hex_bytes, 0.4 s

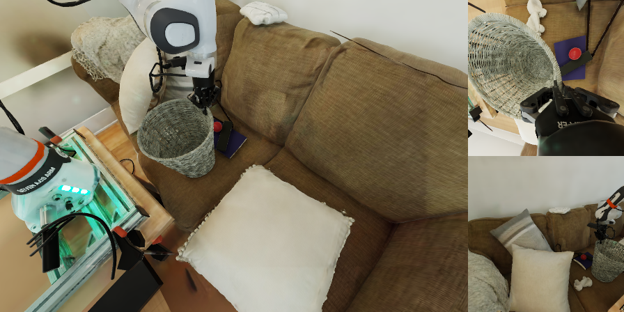R -158 462 468, -18 97 -16, 74 24 63, 10. Camera 719, -9 87 49, 99 10 0

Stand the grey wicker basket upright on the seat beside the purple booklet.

8068077FF8007FD7F7FFD
